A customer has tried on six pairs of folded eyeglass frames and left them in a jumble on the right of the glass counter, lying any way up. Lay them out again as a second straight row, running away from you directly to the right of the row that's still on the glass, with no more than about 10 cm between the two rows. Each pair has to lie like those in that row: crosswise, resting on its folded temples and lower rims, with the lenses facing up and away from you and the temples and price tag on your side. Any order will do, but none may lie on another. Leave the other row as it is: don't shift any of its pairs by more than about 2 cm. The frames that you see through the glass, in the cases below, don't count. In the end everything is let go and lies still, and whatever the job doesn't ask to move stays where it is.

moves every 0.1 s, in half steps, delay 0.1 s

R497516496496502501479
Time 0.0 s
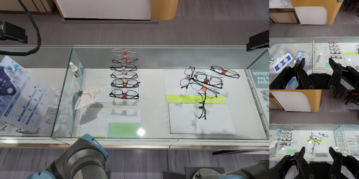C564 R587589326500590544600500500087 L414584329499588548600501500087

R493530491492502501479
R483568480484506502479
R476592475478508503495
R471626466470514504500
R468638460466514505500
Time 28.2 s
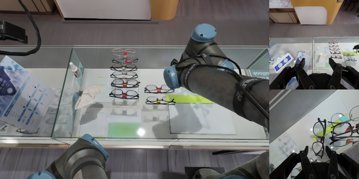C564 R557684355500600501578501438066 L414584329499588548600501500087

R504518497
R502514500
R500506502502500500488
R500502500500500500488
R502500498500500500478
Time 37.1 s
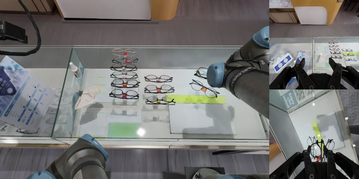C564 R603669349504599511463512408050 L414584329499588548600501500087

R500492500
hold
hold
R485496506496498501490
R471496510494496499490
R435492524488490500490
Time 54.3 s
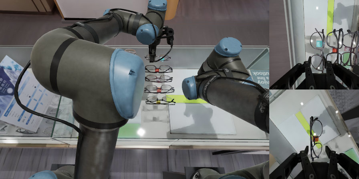C564 R577687345500600500444500417065 L520684389502600491499491400045

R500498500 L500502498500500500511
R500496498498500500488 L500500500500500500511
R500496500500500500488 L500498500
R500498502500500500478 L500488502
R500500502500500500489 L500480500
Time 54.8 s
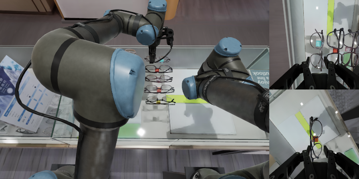C564 R578687345500600500444500417053 L520685388502600491499491400056

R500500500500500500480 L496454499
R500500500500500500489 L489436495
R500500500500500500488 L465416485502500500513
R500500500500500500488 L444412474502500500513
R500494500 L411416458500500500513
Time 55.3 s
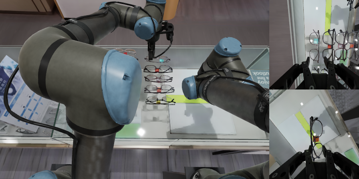C564 R578687345500600500444500417043 L517674387502600491499491400062

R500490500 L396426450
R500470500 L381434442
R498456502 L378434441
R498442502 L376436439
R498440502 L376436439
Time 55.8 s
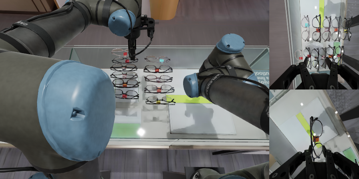C564 R578681345500600500444500417043 L492658375503600491499491400069

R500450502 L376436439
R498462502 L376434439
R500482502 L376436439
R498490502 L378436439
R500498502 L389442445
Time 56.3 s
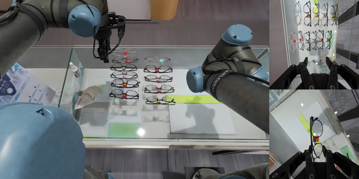C564 R578673345500600500444500417043 L465644361503600491499491400069

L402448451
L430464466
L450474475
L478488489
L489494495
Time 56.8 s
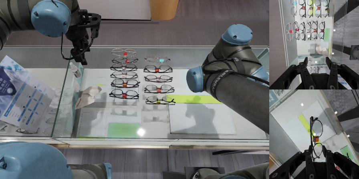C564 R578673345500600500444500417043 L446635352503600491499491400069

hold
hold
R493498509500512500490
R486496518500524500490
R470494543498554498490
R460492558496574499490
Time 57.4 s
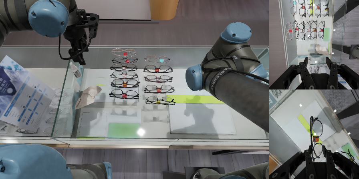C564 R576672347500600500436500423043 L446635352503600491499491400069

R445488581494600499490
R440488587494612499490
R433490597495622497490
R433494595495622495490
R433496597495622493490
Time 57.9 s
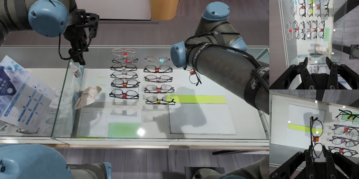C564 R562669368500600496400500504043 L446635352502600491499491400069

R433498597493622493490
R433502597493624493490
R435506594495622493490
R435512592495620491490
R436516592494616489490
